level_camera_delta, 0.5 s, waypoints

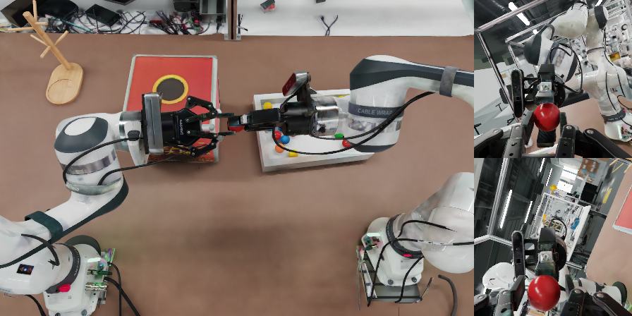R 0 547 309, -99 -1 -11, -5 94 35, 51. L -7 549 308, 100 -1 10, 9 35 -93, 34. Camera 1027, 2 92 38, 100 -2 0

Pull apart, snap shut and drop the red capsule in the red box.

R560528520510492489499 L455507525493498513467
